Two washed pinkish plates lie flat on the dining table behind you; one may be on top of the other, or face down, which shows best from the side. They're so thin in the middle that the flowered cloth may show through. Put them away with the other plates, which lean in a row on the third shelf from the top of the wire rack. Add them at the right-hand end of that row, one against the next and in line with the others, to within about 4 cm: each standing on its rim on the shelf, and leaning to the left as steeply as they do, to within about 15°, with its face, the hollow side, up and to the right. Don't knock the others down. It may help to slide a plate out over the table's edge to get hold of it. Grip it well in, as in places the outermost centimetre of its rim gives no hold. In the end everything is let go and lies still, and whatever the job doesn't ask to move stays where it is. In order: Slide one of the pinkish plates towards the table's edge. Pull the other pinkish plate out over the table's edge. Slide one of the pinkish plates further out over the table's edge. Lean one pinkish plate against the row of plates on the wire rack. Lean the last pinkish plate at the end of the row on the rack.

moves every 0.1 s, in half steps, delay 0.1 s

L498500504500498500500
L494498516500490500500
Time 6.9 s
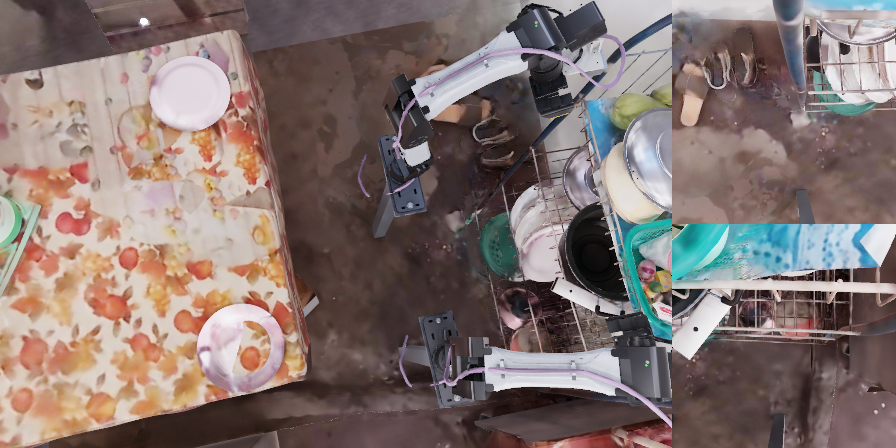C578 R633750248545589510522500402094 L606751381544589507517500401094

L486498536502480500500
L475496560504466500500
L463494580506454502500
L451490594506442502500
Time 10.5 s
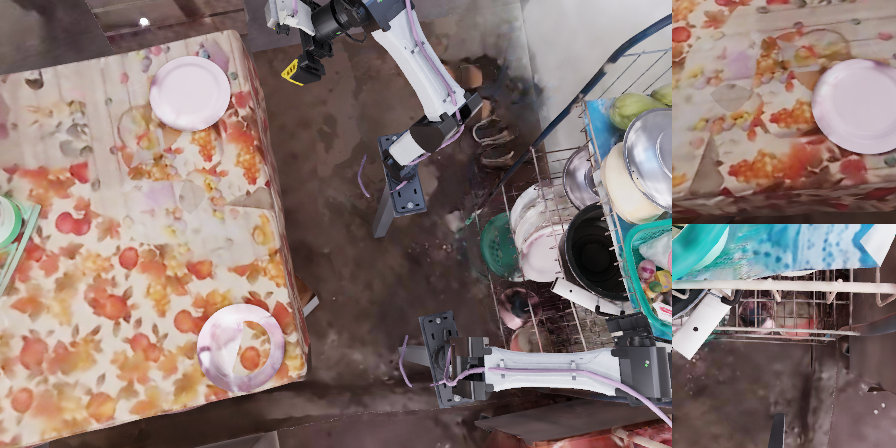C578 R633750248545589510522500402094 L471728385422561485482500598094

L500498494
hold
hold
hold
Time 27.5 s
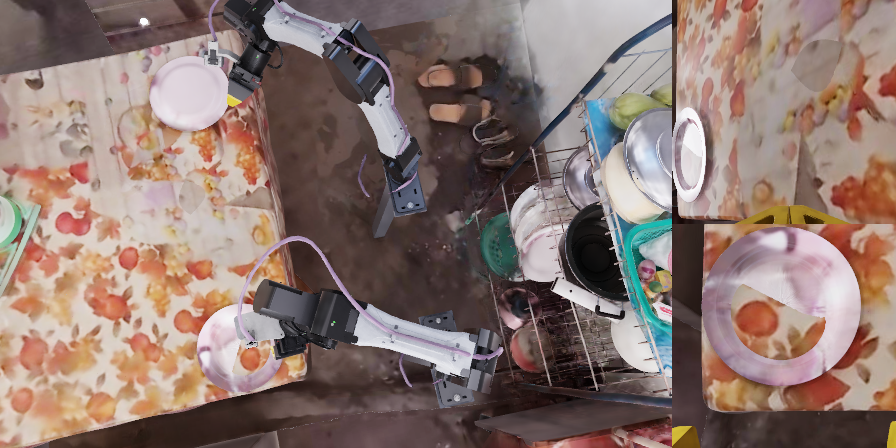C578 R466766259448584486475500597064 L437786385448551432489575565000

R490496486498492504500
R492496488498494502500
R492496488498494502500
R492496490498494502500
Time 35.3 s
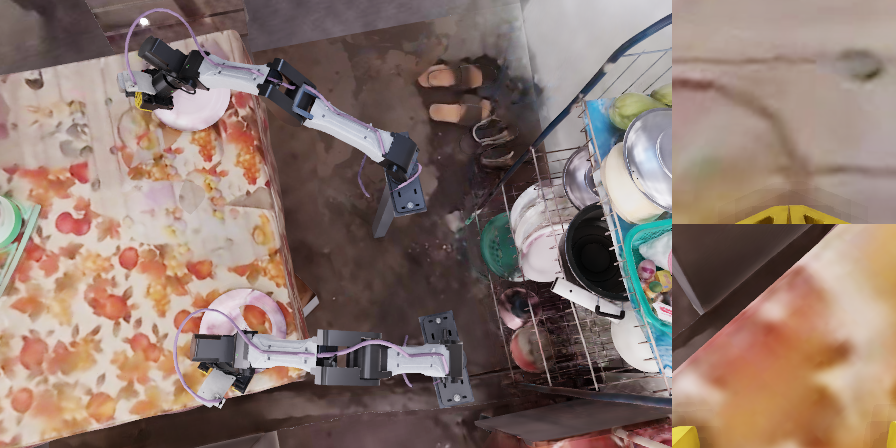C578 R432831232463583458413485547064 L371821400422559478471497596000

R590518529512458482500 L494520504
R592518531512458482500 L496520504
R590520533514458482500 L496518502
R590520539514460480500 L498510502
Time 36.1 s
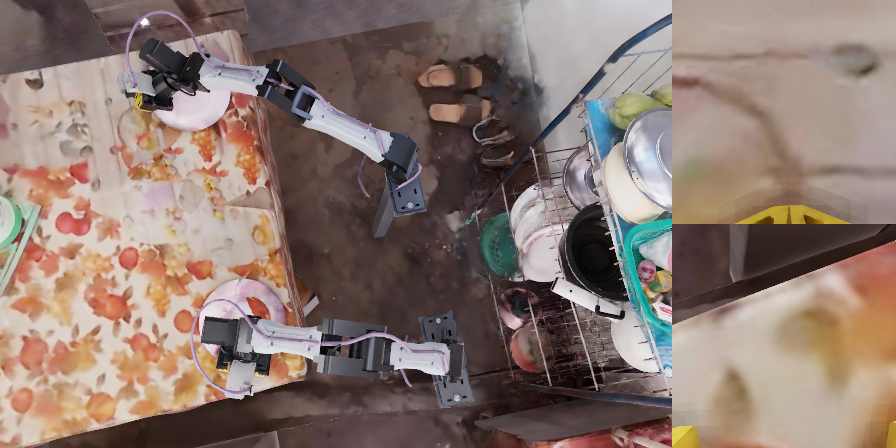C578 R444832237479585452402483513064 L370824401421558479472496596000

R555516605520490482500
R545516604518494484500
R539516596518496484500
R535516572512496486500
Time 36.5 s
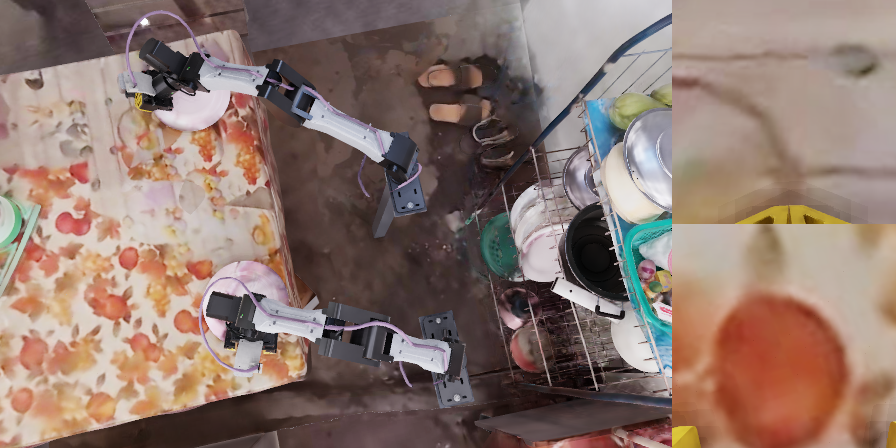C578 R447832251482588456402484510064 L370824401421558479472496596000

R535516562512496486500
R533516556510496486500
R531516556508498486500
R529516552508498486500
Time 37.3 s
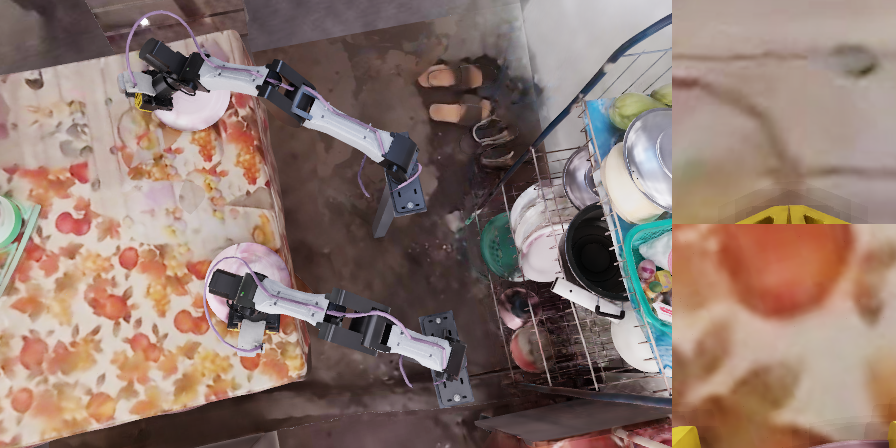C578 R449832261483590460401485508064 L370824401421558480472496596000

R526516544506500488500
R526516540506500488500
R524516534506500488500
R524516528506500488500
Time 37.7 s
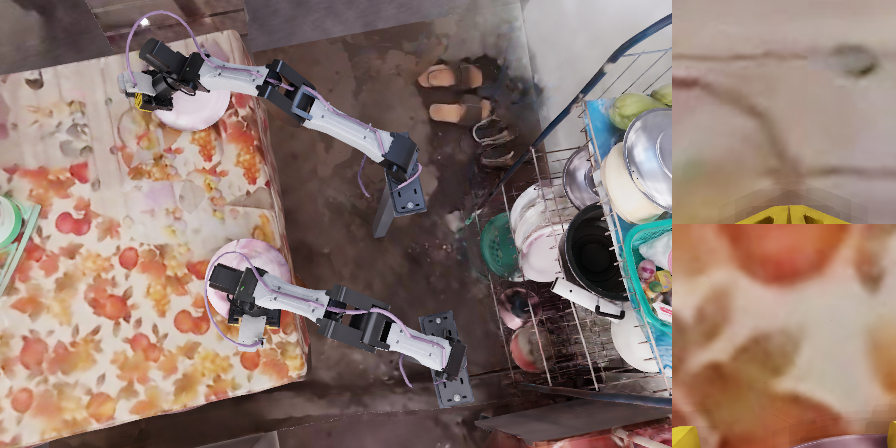C578 R449832264484590461401486508064 L370824401421558480472496596000

R524516524506500488500
R524516524506500490500
R524516524506500490500
R522516522504500490500
R520516518504500490500
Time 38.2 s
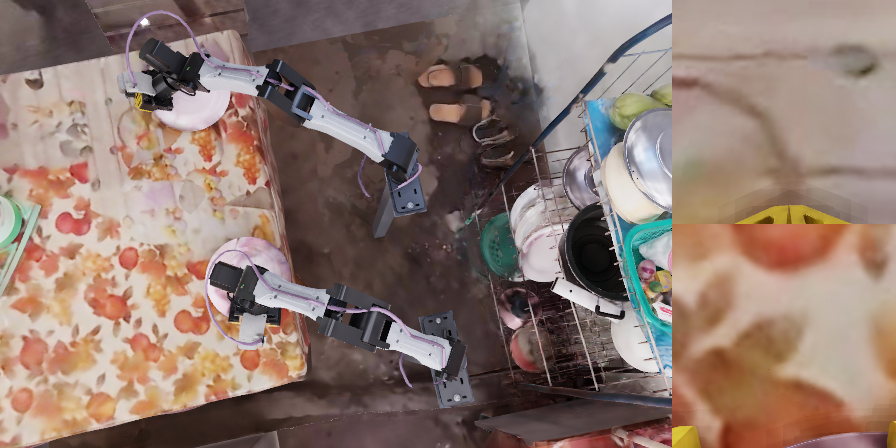C578 R450832266484591461401486507064 L370824401421558480472496596000

R518516512504500492500
R514514504502500494500
R512514502502500494500
R512514502502500494500
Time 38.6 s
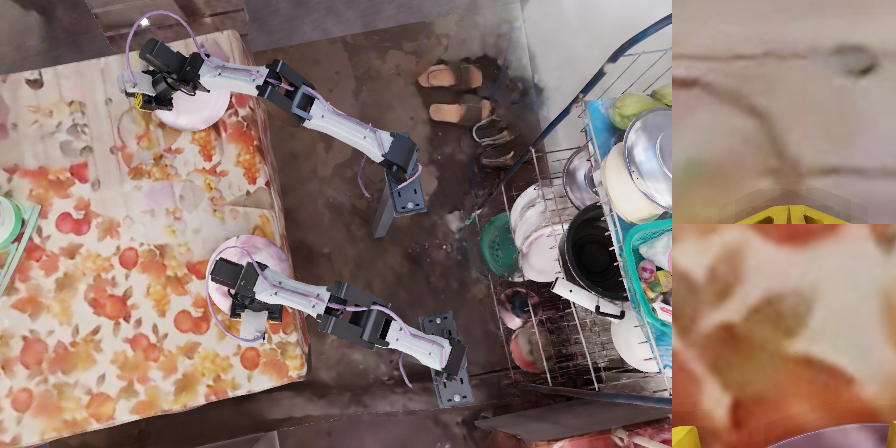C578 R450832267486591462401487508064 L370824401421558480472496596000

R512514502502500494500
R512514502502500494500
R512514502502500494500
R512514502502500494500
R512514502502500494500
R512514502502500494500
R512514502502500494500
R512514502502500494500
R510500502502500494500 L504504500
R506486502502500494500 L506506500
R504472500 L508508502
R498456496 L512510502
R496428496 L514510502
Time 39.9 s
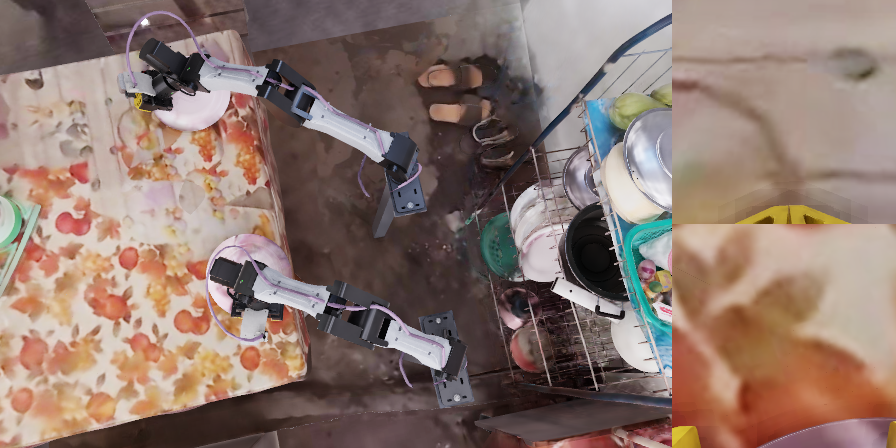C578 R451832269488593464401490506064 L369824401421557479472496596000

R492402494494504502500 L514510500
R490408490492504504500 L514510498498500494500
R492404496488516506500 L514512498498500494500
R494400500484528508500 L514512500498500494500
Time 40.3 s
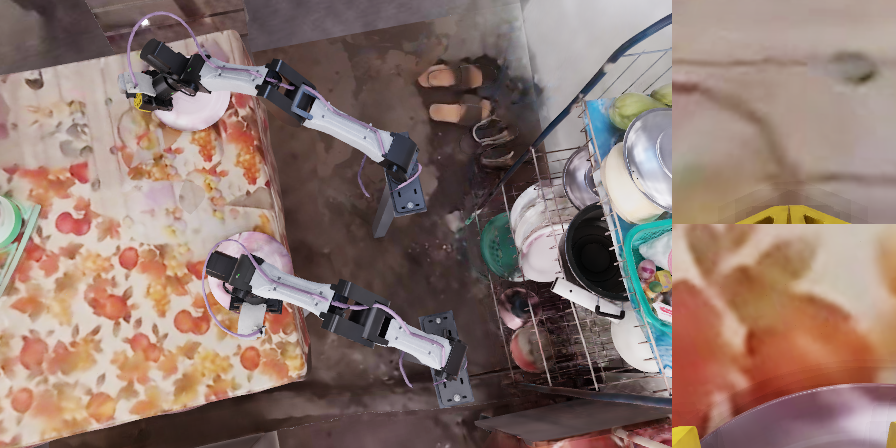C578 R452826273492594468400494508064 L369823401420556479472495596000

R492390512482540512500 L514512498498500492500
R486378518482550516500 L514512498498500492500
R482364518482554520500 L514510498498500492500
R478358514482554522500 L512510498498500492500
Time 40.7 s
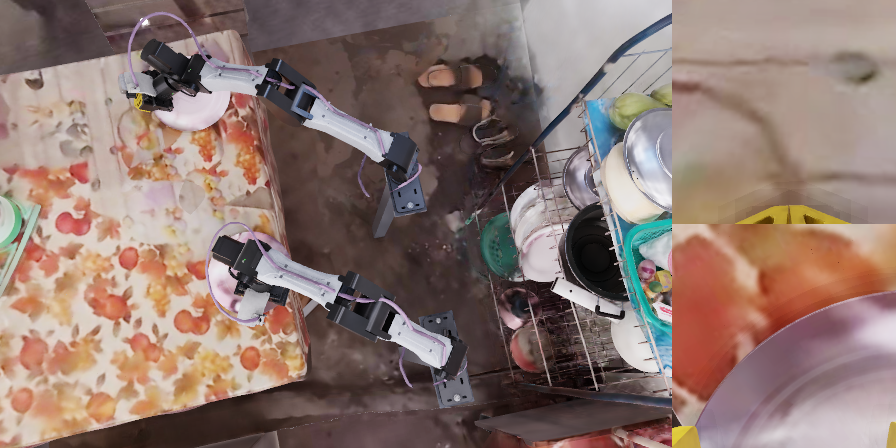C578 R456822280490594469404499526064 L370823401420556479472495596000

R480360510480554524500 L508510500
R482364508478554524500 L506508500
R486366508476554524500 L506508500
R488368508474554526500 L506508500
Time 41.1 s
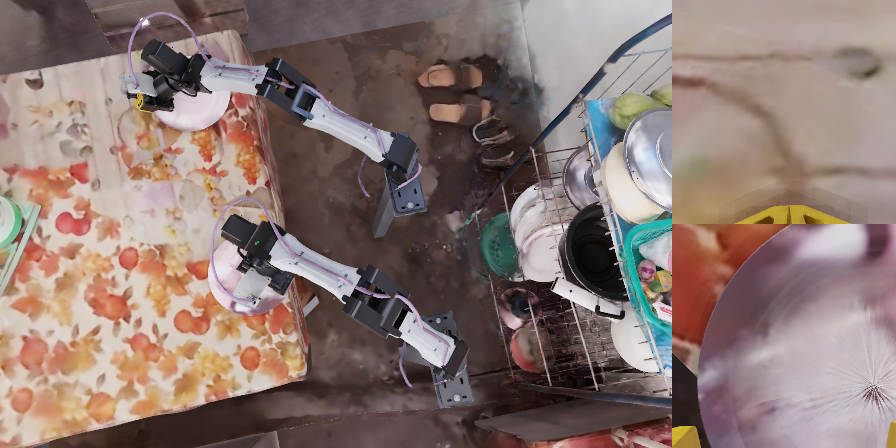C578 R457813287482594471413498548064 L370824400420556479472495596000

R490370504474552526500 L504508500
R488376496476546526500 L504508500
R486384488478538526500 L502506500
R482400474480524524500 L502506502
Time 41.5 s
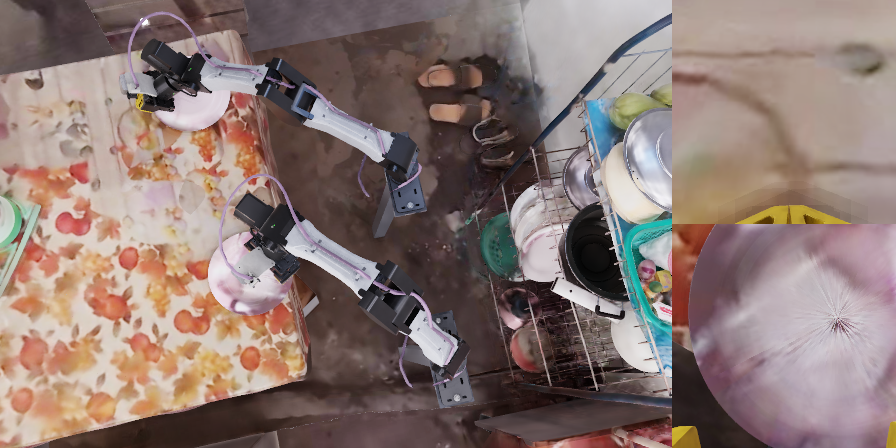C578 R460804296471592474431499572064 L370824400421557479471496596000

R482408472482518524500 L502506500
R484410472482516524500 L500506502
R482408474484514526500 L500506502
R482404474484514528500 L500506502
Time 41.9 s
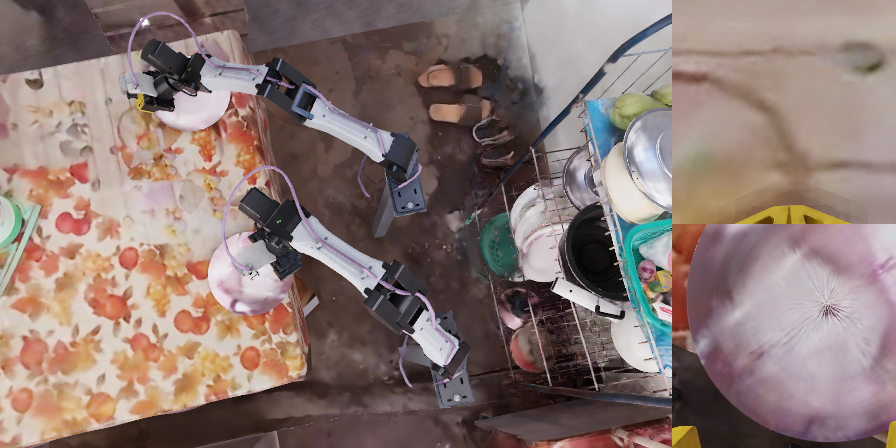C578 R461801298469592474439502579064 L371824400421558479471496596000

R482404474486512528500 L500506502
R482404472486512528500 L500506502
R482406472486512526500 L500504502
R480412468486508526500 L500504502
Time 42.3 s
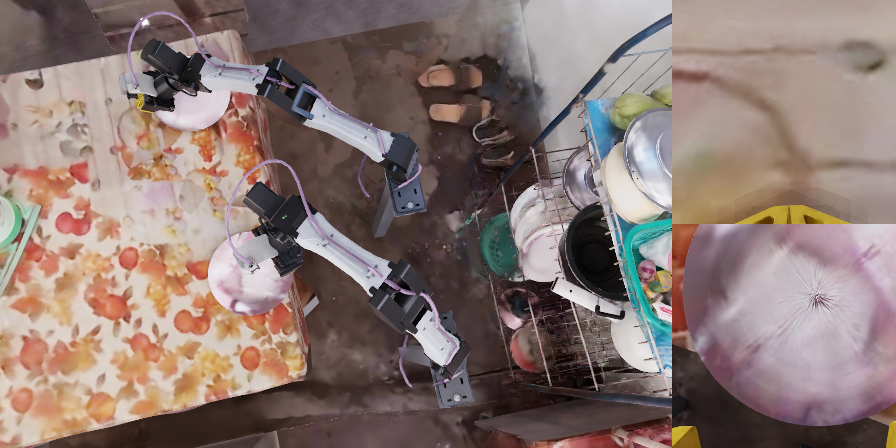C578 R462799300466591475446503584064 L371824400421558479471496596000

R478416466488504526500 L500506502
R476418464490502528500 L500504502
R476418464490500528500 L500504502
R476418464490498528500 L500504500
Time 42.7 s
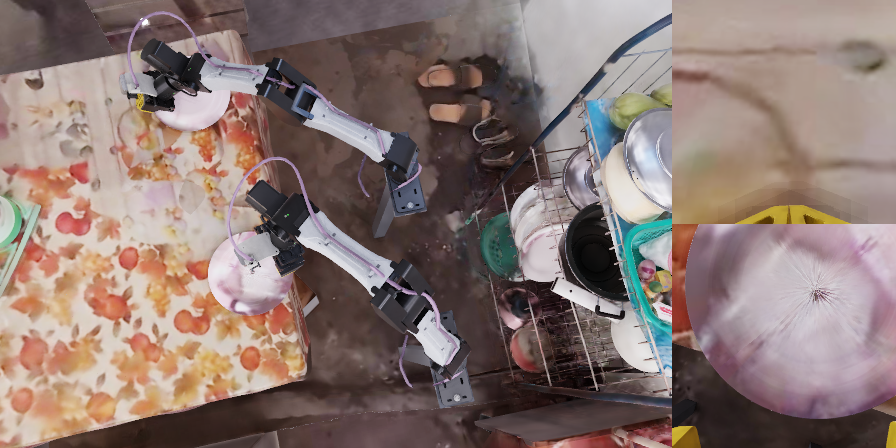C578 R463798300466591475449504586064 L371824400421558479471496596000

R474420464492498528500 L500506500
R476426468492498526500 L500506500
R480440474492498522500 L500506500
R484466480492498516500 L500506500
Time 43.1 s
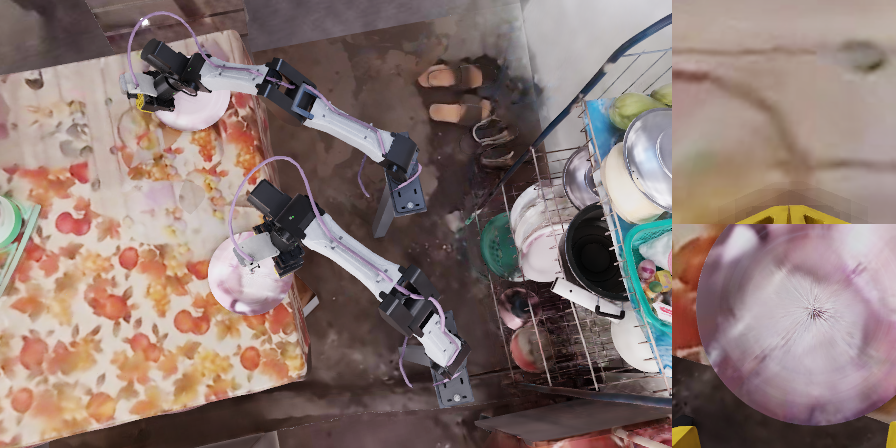C578 R462791298459588475449501586064 L371824400421558479471496596000

R488488486494498508500 L500506500
R492500492 L500506500
R496504494 L500506500
R498504496 L500506500
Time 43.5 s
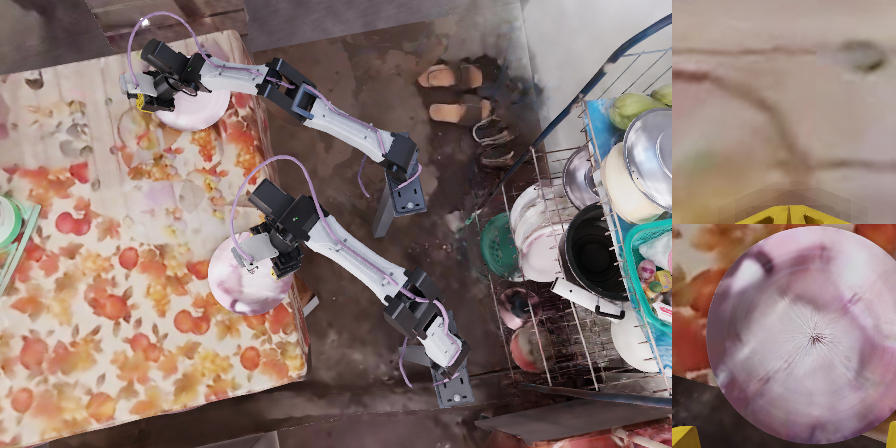C578 R461787297455585472449501586064 L371824400421558479471496596000

R498506498 L500506500
R500506500 L500504500
R500506500 L500504500
R502506502 L500504500
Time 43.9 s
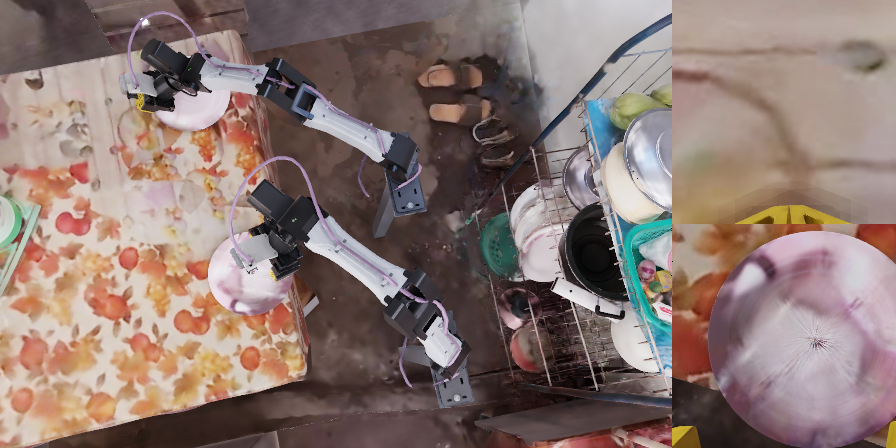C578 R460787296455585472449501586064 L371824400421558479471496596000

R502506502 L500504500
R502506502 L500504500
R500504502 L500504498
R500504502
R500504502 L500504498
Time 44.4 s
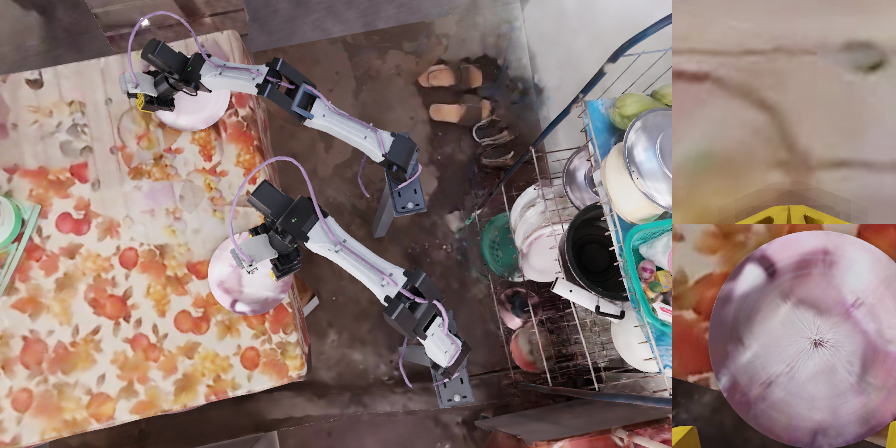C578 R460787296455585472449501586064 L371824400421558478471497596000

R500504502
R500504502
hold
L500504500
R476520502500504498460 L506504500
R450536504502510498460 L512504502
R428548507502514498460 L516506504
R416550509504518498475 L524504506
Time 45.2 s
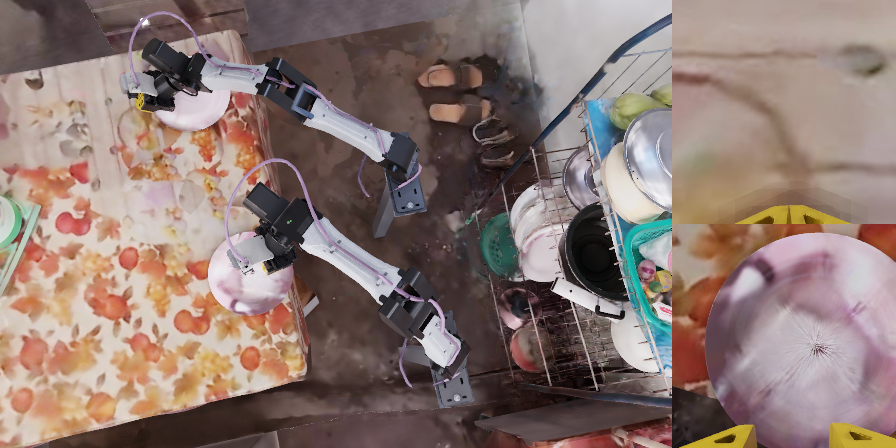C578 R457791295456585472450503586019 L371824400420556478470496595000

R412542513506522502487 L532504508
R414536515506524504500 L540506510500502492500
R414536511506526506500 L544506514500502492500
R414538509506526506500 L546506516500502492500
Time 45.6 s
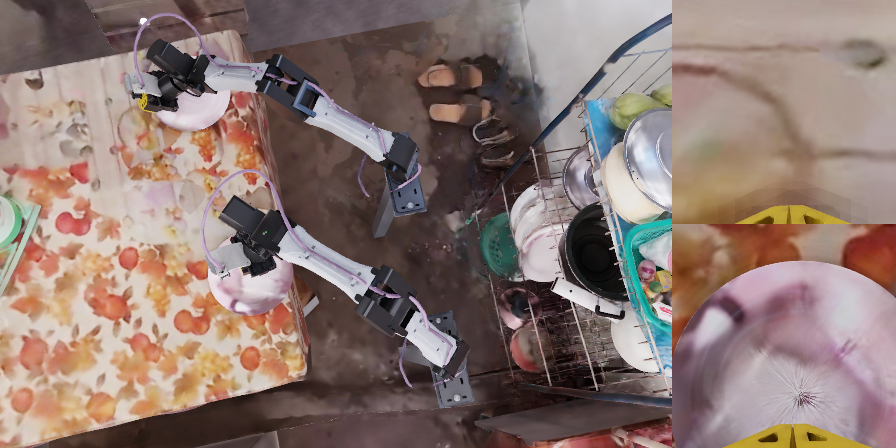C578 R445800294456586475456503590000 L373824400419554477470495595000

R414540507506526506500 L548506518500502492500
R412540503504526508500 L550506520500502490500
R412540501504526508500 L554506521500504490500
R414538499504526510500 L556506521500504490500
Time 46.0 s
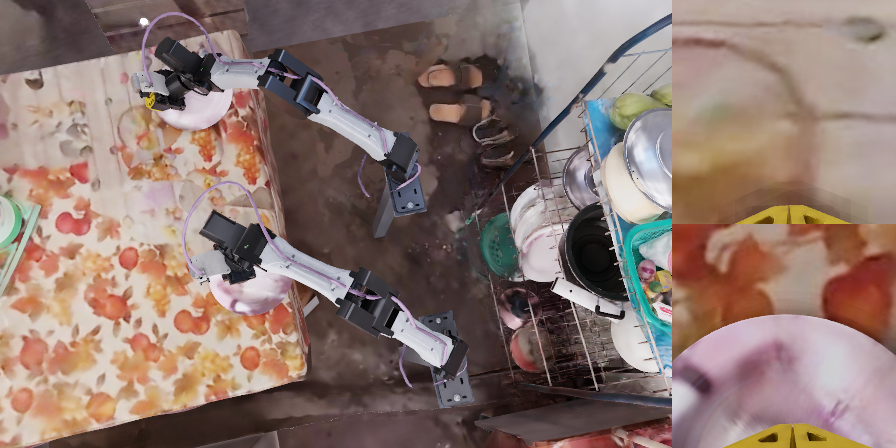C578 R433809291453586480465503594000 L377824401419554477469495595000

R414540497504526510500 L562508523500504490500
R416542495502526512500 L564508525500504490500
R424536499502522512500 L560508525500504490500
R436538505502518510500 L566508527500506490500
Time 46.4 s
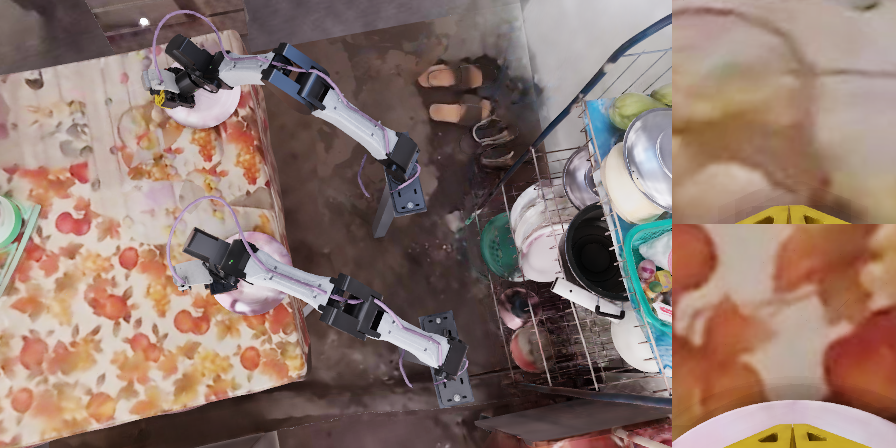C578 R422818287451586484474503597000 L383824403419554476469495595000

R446536511504514510500 L570510527500506490500
R458526514504510510500 L564510525500506490500
R468520514506508508500 L560510525500506490500
R474512514506506508500 L556510523502504490500
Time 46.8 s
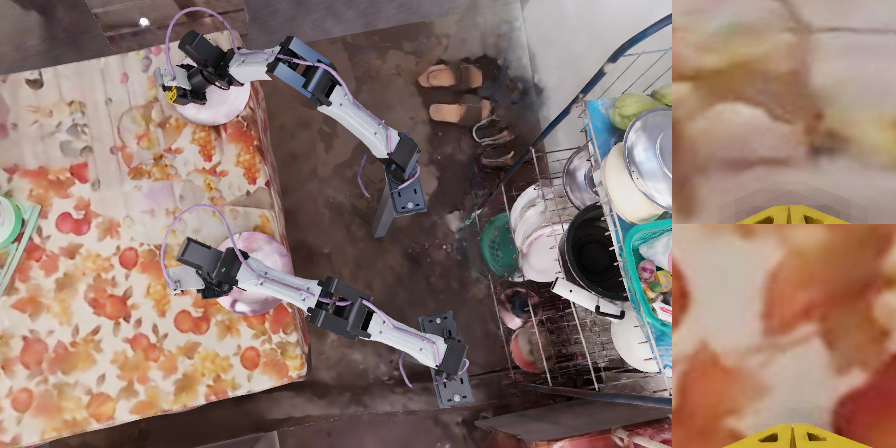C578 R417826286449585486479504598000 L390824405419553476469495595000

R474506514506504508500 L556510521502506488500
R476506512506504508500 L552510521502506488500
R478506512504504508500 L546510520500506488500
R482508510504502508500 L544510518500506488500
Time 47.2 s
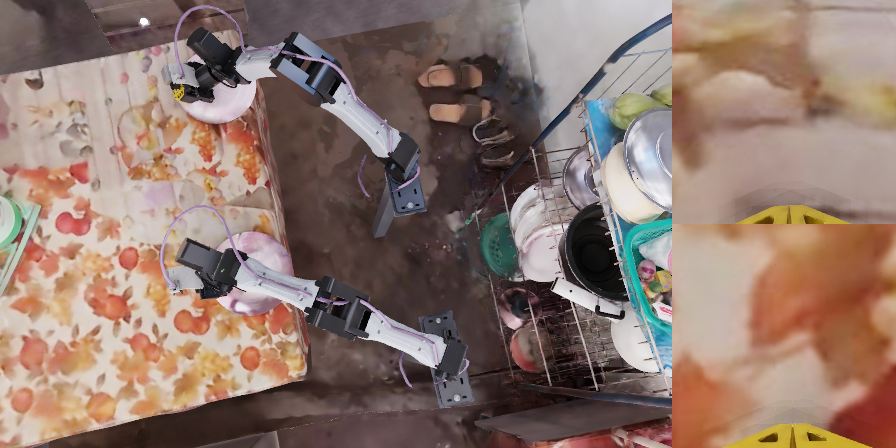C578 R416828287449585487480503598000 L394824407419553476468495595000

R484510510504502506500 L544510518500508488500
R486516508504502506500 L546510518500508488500
R490522506 L544510518500508488500
R492522506 L540510518500506488500
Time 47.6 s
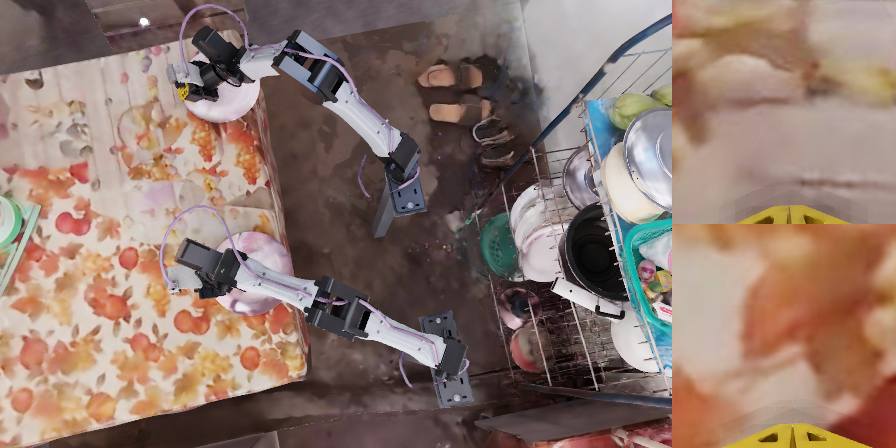C578 R414828287447584488480501598000 L397824407418552476468495595000

R494518506 L534510516500506488500
R494516506 L532510514500508488500
R494514506 L530510514500508486500
R494514506 L530510514500508486500
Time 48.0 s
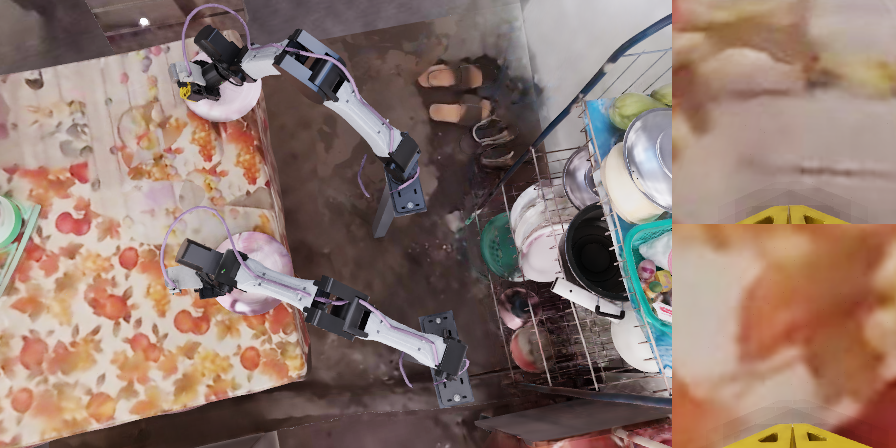C578 R414829287446583488480501598000 L398824408418552475468494595000

R496514504 L530510514500508486500
R496512504 L530510514500508486500
R498510504 L528508514500508486500
R500510502 L528508514500508486500
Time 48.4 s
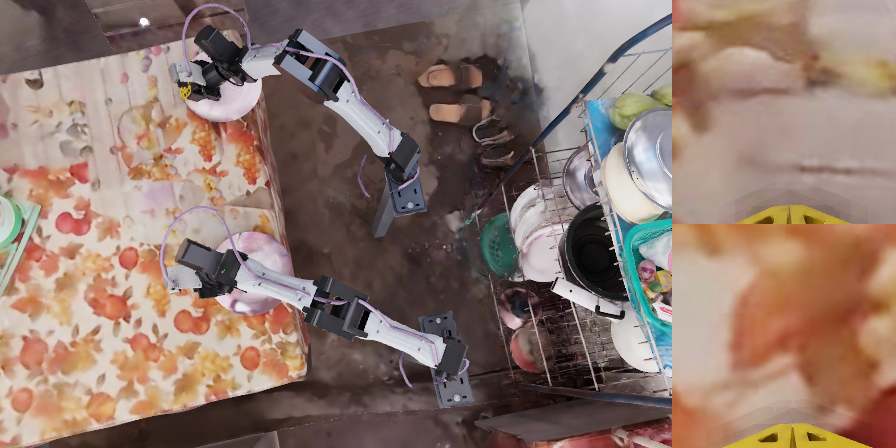C578 R413829288445583489480500598000 L398824408418552475468494595000

R502510500 L530510514500508486500
R504510500 L530508514500508486500
R504510500 L528508514500508486500
R504510500 L530510514500508486500
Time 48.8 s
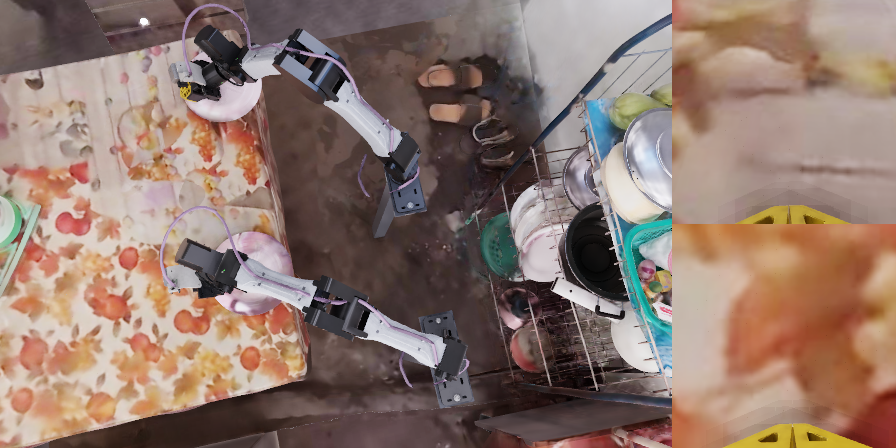C578 R413829288444582489481499598000 L398824408418552475468494595000

R506510500 L530510514500508486500
R504510500 L530510514500508486500
R504510500 L528510514500508486500
R504508500 L530510514500508486500
R516508502 L520498510500508486500
R526506504 L510486506500508486500
R540508506 L504472502500508486500
R554508507498500494500 L496458500502508488500
R562508507498500490500 L502430502502508492500
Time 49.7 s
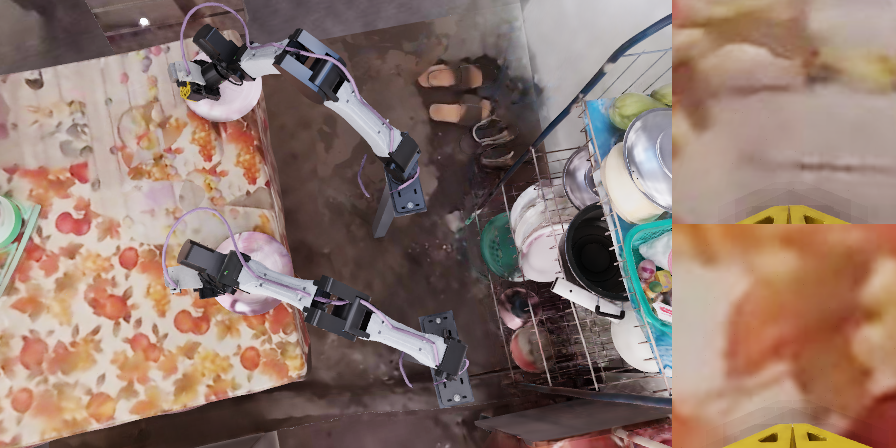C578 R413829288441580491481497598000 L398824408420555475468497595000

R572510507496500488500 L510400506504506496500
R568510509496500486500 L510394506504504500500
R566508509496500486500 L524378512504504506500
R564508509496500486500 L534362524506502514500
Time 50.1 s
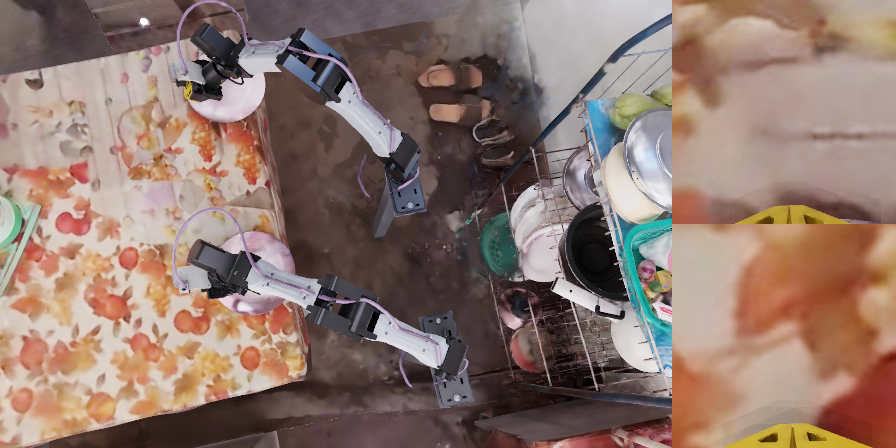C578 R417830288439579490480497598000 L402824407426563476471503596000

R560508509496500484500 L524364524510500520500
R560506509496502484500 L520352528512500526500
R552506507496502484500 L496356518516496532500
R552506507496502482500 L502358518506502528500
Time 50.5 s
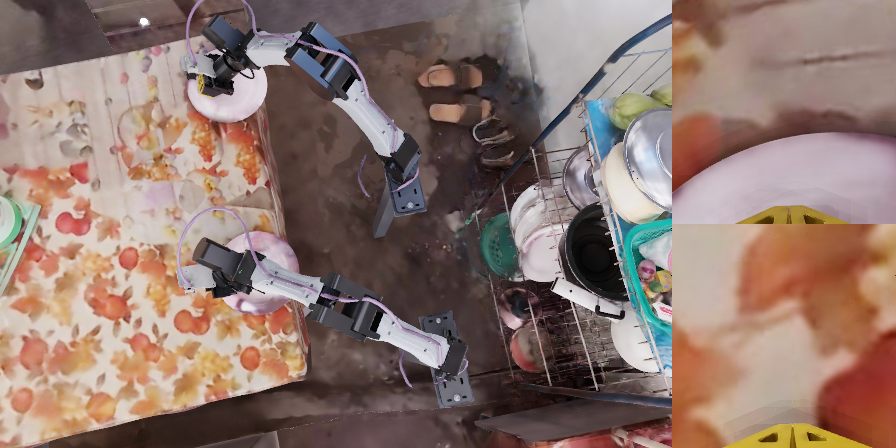C578 R419830288439578489479497598000 L411822410430568476476509597000

R548506508496502482500 L510358526498508528500
R546506508496502482500 L522364532488516524500
R546506508496502482500 L526368536480522522500
R546506508496502482500 L522370530478524520500
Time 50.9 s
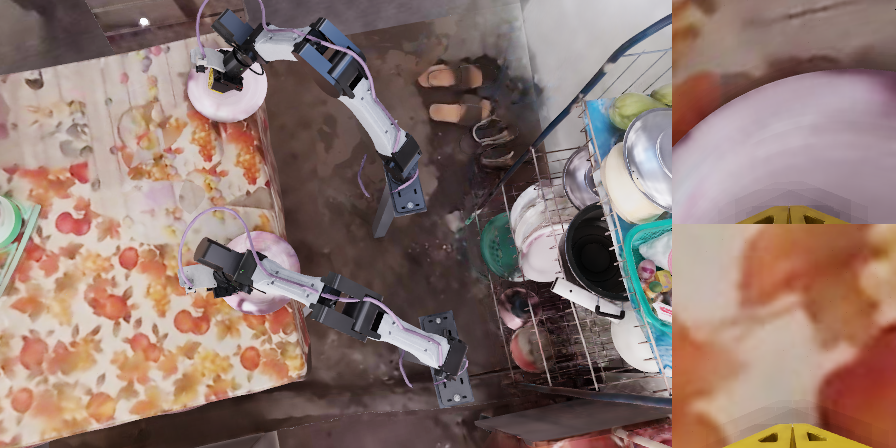C578 R420830288439579489479497598000 L418821413432569477485518597000

R544506506496504484500 L520374524476524520500
R536506504498502486500 L520376518476524520500
R524504500498502490500 L518376520476526520500
R514504496500500494500 L518378522476526520500
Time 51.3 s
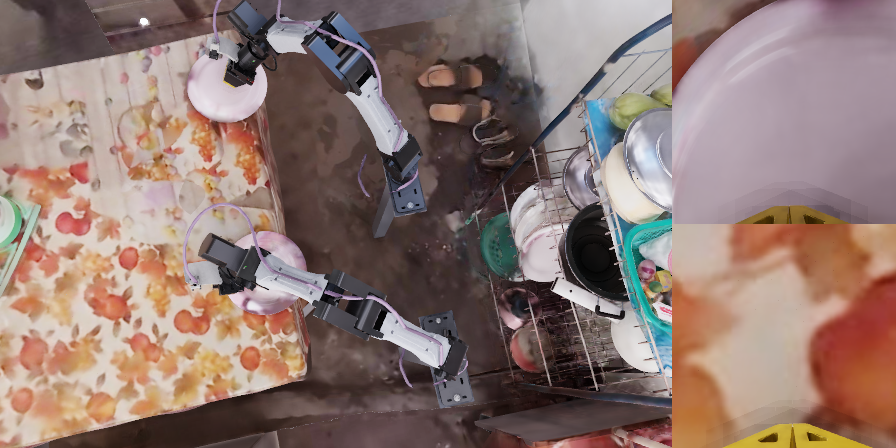C578 R424830290443581489480499598000 L427821416433571476504535593000

R510504496 L518378522476526522500
R508504496 L520380520476528522500
R508504496 L520382518476528520500
R506504496 L518384518478528520500
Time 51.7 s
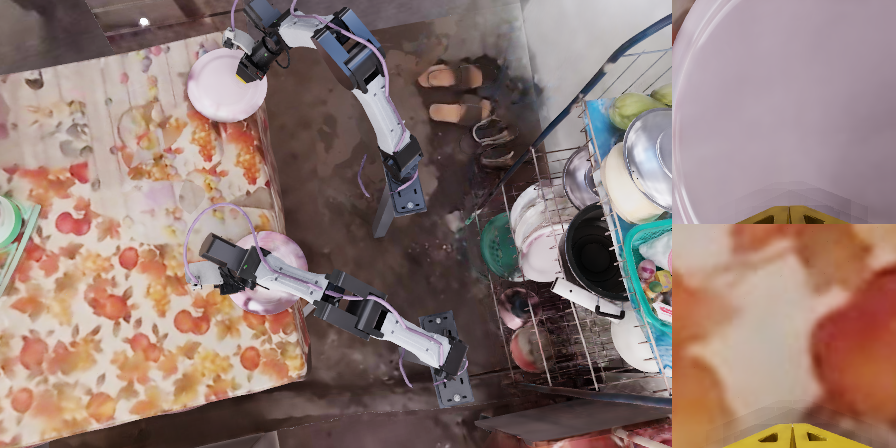C578 R424830290443582489480499598000 L435820418434571474521550584000

R506502496 L516384518480526520500
R504502496 L518388516480528520500
R504502496 L518390516480528520500
R502502496 L518390516480528520500
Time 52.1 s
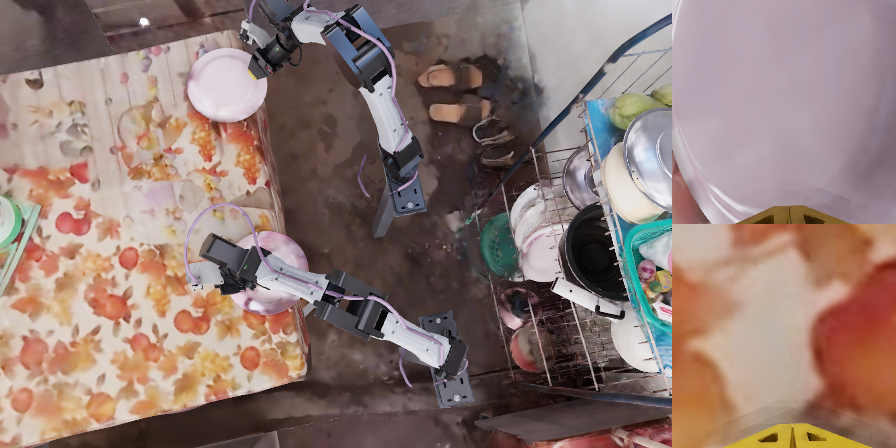C578 R425830290444582489480499598000 L444819419434570473541564565000

R502502496 L516392516480528520500
R500502496 L516394514480528520500
R500502496 L516396512480528520500
L502398514492518522500
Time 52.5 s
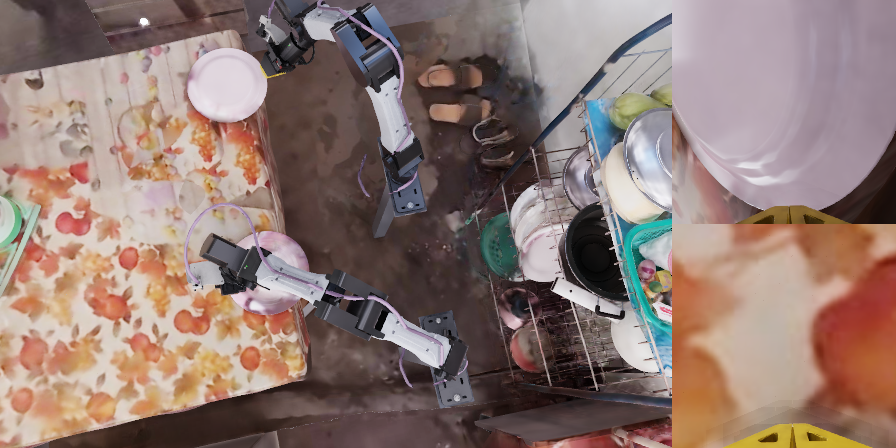C578 R425830290444582489480499598000 L452818419434569471555571543000

L498398514496518524500
L496400514498516524500
L498400514498516524500
L490402518506510526500
